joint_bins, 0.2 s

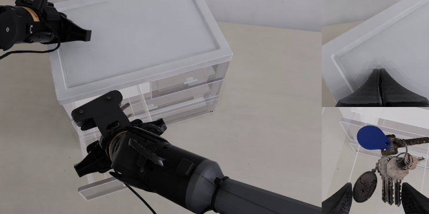R joints 74 102 -75 -20 41 39, 224 87 171, 39 33 -86, 64 -77 0, 54. L joints -13 89 -68 -2 28 1, 434 224 243, 69 -11 -72, -16 -99 0, 0. Camera 17 -29 717, 47 7 -88, 14 -99 0

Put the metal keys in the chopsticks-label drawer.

128 128 128 129 128 127 100 128 128 128 127 128 129 0
